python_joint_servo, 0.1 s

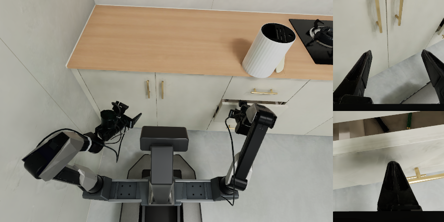R joints -19 131 -31 -68 5 -4, 434 -459 -75, 83 -17 -53, -21 -98 -1, 0. L joints -34 87 -21 -46 3 -2, 296 143 112, 81 -48 -34, -51 -86 1, 74. Camera -165 0 836, 54 -2 -84, 0 -100 3
right.servo_j([-0.333, 2.290, -0.543, -1.181, 0.082, -0.071])
right.gripper.move(0.000)
left.servo_j([-0.587, 1.518, -0.363, -0.795, 0.046, -0.039])
left.gripper.move(0.074)

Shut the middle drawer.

right.servo_j([-0.316, 2.346, -0.630, -1.212, 0.075, -0.066])
left.gripper.move(0.075)
